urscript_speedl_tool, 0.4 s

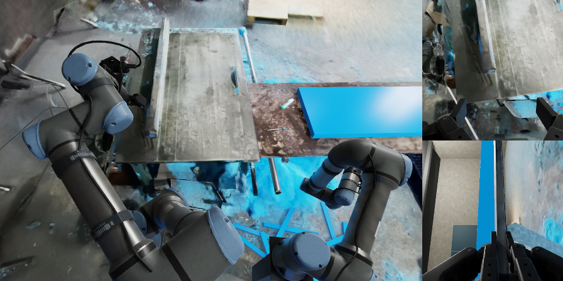R 807 1066 660, 54 0 84, 0 100 -1, 13. L -276 644 585, 7 89 46, 100 -2 -10, 88. Camera 1732, 2 83 56, 100 -2 0

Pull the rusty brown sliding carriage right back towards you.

speedl(in_tool([0.025, 0.000, -0.035, 0.00, 0.00, 0.00]), a=5) # right
rq_move(255) # right
speedl(in_tool([0.000, 0.000, 0.000, 0.00, 0.00, 0.00]), a=5) # left
rq_move(0) # left
